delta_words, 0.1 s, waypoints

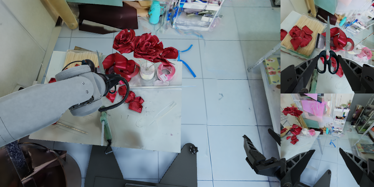R 347 531 52, -14 58 80, 99 2 16, 82. L -125 612 246, 3 90 43, 94 -18 31, 63. Camera 734, 1 95 32, 100 -1 0

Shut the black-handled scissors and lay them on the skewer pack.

L left 30 away 37 tipaway 1 ccw 10 tipright 1 close 23
